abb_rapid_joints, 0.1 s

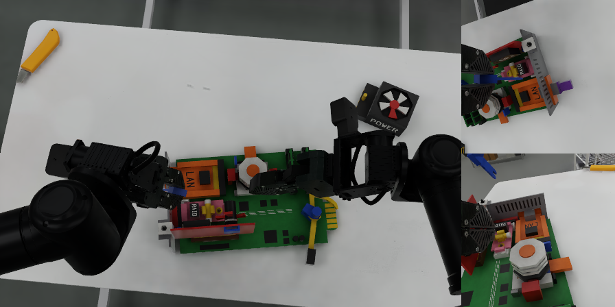R joints -34 -19 29 -63 -116 75 -35, 398 16 131, -7 76 -65, -9 -65 -75, 0. L joints -39 61 -60 -139 169 -59 66, 356 160 208, 13 -28 -95, 98 -12 16, 12. Camera 128 38 1158, 31 3 -95, 10 -99 0
T_ROB_R: MoveAbsJ [-33.6,-18.7,28.5,-62.8,-116.4,75.0,-35.1], vmax, fine, tool0;
T_ROB_R: g_MoveTo 0.0;
T_ROB_L: MoveAbsJ [-39.2,60.8,-59.8,-138.7,169.1,-59.4,65.6], vmax, fine, tool0;
T_ROB_L: g_MoveTo 11.9;

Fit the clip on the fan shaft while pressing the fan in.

T_ROB_R: MoveAbsJ [-39.6,-19.0,37.5,-61.3,-107.8,74.2,-23.8], vmax, fine, tool0;
T_ROB_L: MoveAbsJ [-32.5,58.5,-51.6,-141.1,175.6,-62.2,61.4], vmax, fine, tool0;
T_ROB_L: g_MoveTo 0.0;
